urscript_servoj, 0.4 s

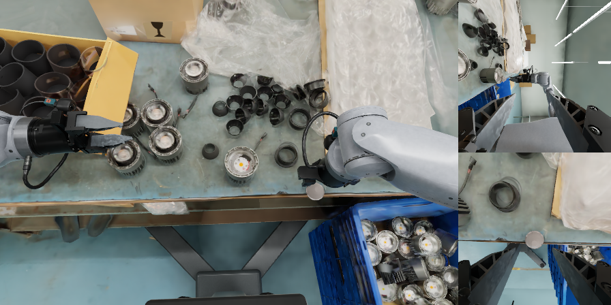R joints -5 -19 -17 -125 155 33 -70, 289 -221 64, 0 0 -100, 0 -100 0, 61. L joints 161 25 -117 -84 -118 45 -82, 350 189 235, 1 -100 0, 0 0 100, 57. Camera 101 -1 777, 36 -1 -93, -4 -100 0
servoj([-0.0867, -0.3319, -0.2915, -2.1741, 2.7103, 0.5743, -1.2256]) # right
rq_move(66) # right
servoj([2.8186, 0.4355, -2.0454, -1.4623, -2.0511, 0.7867, -1.4361]) # left
rq_move(78) # left

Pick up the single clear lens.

servoj([-0.0846, -0.3323, -0.2937, -2.1740, 2.7103, 0.5735, -1.2228]) # right
rq_move(68) # right
servoj([2.8186, 0.4467, -2.0384, -1.4594, -2.0564, 0.7852, -1.4403]) # left
rq_move(81) # left
